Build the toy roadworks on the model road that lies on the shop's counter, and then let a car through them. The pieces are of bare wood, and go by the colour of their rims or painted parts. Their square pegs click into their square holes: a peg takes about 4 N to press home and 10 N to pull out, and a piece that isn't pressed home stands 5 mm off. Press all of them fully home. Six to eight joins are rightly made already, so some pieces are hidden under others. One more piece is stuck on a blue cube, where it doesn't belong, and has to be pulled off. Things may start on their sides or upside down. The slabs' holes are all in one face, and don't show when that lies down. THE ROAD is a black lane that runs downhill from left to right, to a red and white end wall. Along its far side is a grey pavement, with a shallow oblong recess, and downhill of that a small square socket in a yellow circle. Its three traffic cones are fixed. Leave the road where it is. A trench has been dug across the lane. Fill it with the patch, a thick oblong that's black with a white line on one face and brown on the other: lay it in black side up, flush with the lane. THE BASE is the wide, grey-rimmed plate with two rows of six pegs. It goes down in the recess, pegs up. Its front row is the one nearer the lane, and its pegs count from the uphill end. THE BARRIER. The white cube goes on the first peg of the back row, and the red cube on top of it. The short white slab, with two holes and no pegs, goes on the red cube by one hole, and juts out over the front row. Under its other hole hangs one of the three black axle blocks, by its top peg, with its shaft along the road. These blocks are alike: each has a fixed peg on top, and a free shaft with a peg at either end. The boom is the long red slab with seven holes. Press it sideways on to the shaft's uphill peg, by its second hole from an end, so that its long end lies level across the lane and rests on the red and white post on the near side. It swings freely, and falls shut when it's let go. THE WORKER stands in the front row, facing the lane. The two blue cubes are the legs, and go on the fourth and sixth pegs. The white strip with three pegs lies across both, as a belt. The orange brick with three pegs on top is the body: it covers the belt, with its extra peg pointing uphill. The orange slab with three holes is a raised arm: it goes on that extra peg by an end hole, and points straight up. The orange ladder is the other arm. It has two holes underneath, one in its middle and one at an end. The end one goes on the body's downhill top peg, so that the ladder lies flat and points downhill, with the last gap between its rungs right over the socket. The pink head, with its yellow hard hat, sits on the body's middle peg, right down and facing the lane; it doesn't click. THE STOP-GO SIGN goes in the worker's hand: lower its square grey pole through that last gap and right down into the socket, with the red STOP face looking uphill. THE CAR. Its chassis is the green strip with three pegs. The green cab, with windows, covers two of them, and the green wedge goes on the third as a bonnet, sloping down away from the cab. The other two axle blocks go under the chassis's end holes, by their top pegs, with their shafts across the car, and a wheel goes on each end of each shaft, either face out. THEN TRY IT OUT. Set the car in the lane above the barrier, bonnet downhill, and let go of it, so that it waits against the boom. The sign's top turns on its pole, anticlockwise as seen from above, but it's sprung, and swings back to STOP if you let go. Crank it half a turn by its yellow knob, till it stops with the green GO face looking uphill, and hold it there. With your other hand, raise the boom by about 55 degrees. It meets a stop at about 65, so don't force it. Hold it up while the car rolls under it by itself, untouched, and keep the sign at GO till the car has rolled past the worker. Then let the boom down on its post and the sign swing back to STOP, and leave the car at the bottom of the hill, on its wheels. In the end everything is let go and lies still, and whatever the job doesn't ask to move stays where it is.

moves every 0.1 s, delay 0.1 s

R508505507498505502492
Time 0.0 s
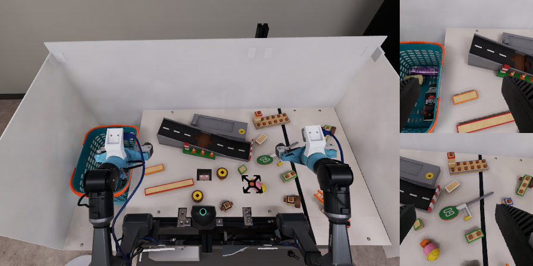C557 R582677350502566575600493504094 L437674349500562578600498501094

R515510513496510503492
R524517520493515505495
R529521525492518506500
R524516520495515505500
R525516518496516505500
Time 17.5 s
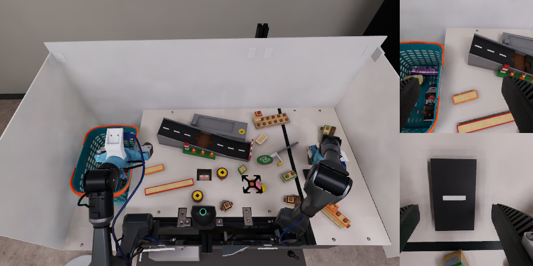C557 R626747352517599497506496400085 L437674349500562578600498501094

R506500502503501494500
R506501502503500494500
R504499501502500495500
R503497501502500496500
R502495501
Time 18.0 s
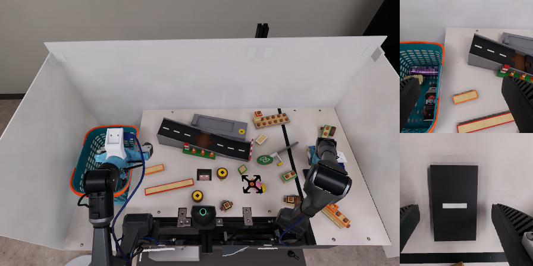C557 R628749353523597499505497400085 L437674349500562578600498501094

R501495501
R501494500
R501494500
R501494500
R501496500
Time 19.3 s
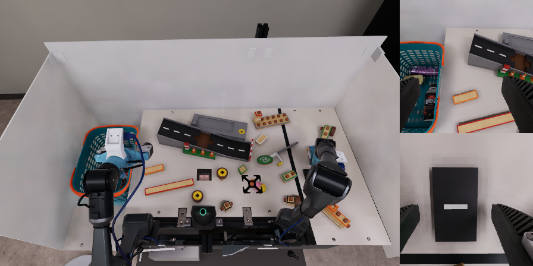C557 R628748353525597500505499400085 L437674349500562578600498501094

R502510501
R502512500
R502514499
R503514499
R503511500
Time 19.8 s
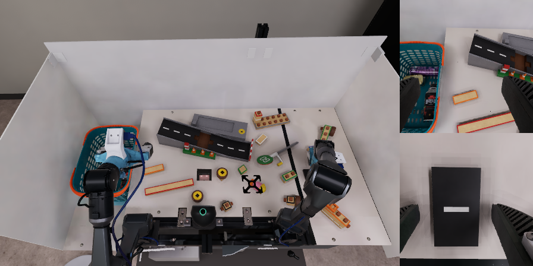C557 R628751353525597501506499400085 L437674349500562578600498501094

R502508500
R502506499
R502505499
R502505499
R502505499
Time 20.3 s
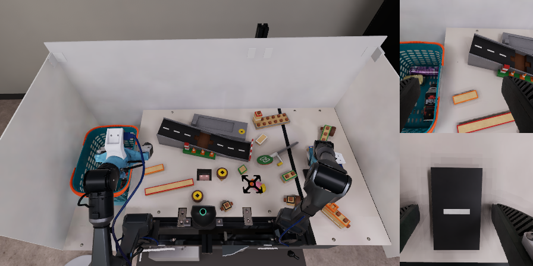C557 R628752353525597501506499400085 L437674349500562578600498501094

R501504499
R501503499
hold
hold
hold
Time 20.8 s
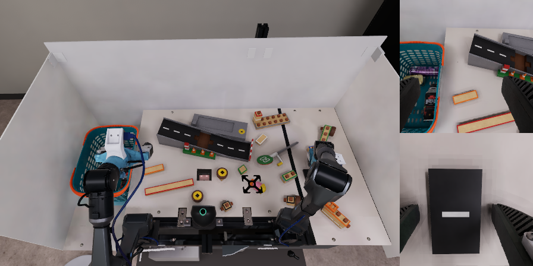C557 R629753353525597500506499400085 L437674349500562578600498501094

hold
R500500499499501500460
R499500500499501500460
R499500499499501500460
R499500499499500500460
R499500500499500500460
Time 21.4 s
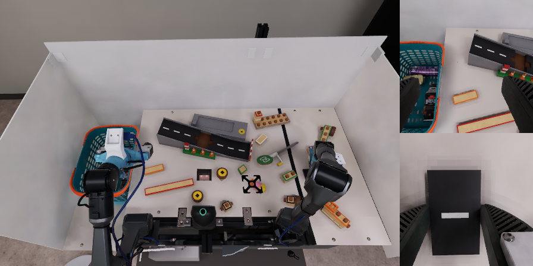C557 R629753353525597501505499400056 L437674349500562578600498501094

R499500500499500500460
hold
hold
hold
hold
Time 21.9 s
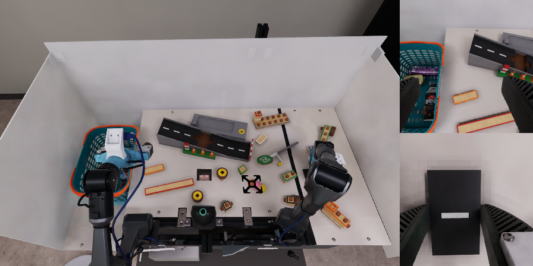C557 R629753353525597500504499400056 L437674349500562578600498501094

R500490501
R501480502
R496469516501496500490
R491460531503492499490
R484462541505489500490
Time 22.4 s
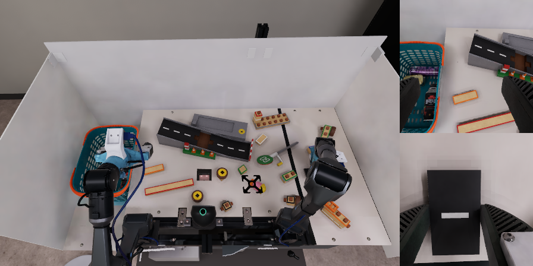C557 R629749354525597497506495400056 L437674349500562578600498501094

R480467542506488500490
R477473540506488501490
R482481529504491501490
R480485529503491501490
R476487531503490501490
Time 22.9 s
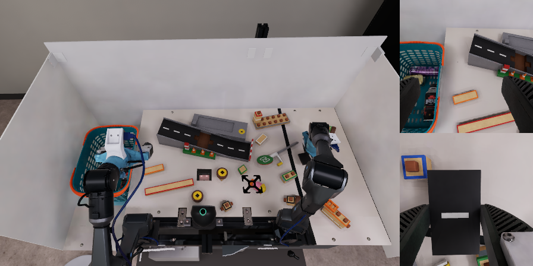C557 R622739369526597505520499402056 L437674349500562578600498501094

R472486535504488502490
R477488528504490502490
R475488527504490502490
R471488528504490502490
R467488532504489502490
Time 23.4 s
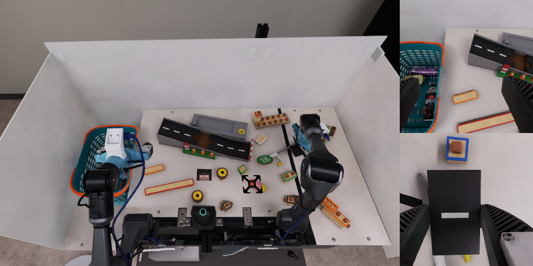C557 R613736380524597510534501406056 L437674349500562578600498501094

R473489526504491502490
R471490524504490502490
R468490524504489502490
R464489527504488502490
R470490522504491502490
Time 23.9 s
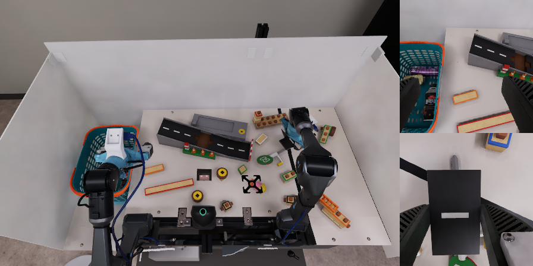C557 R602735389521597514546503411056 L437674349500562578600498501094

R468491521504491502490
R464491521503490502490
R460491523503489502490
R467491518504491502490
R466492516504491503490
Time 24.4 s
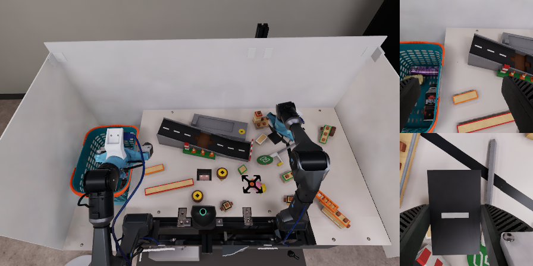C557 R589734397518597518557504418056 L437674349500562578600498501094

R462492516504490503490
R457491519504488503490
R465491515504490503490
R463492513503491503490
R460492512503490503490
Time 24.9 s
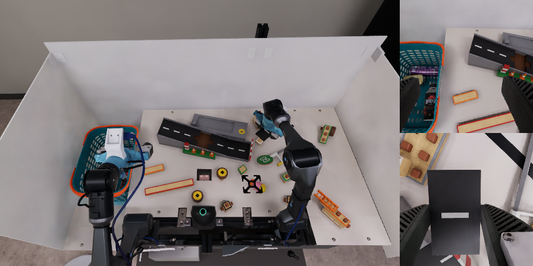C557 R575734402514597521567507426056 L437674349500562578600498501094

R456492514504489503490
R464492511504491503490
R462492509503491504490
R458493509503490504490
R454493509504489504490
